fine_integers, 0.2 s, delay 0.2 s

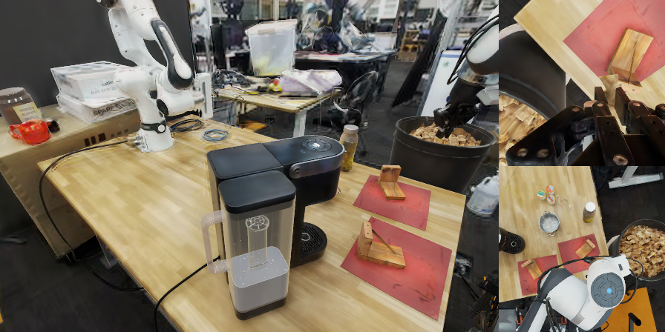R 459 -297 238, 16 -10 -98, 45 89 -2, 15. Camera 264 598 542, 69 -52 -50, -61 -79 -2
45890,-29674,23766,6876,28810,-886,1525

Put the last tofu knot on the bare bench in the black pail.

49951,-44485,22633,12274,26945,-1495,41
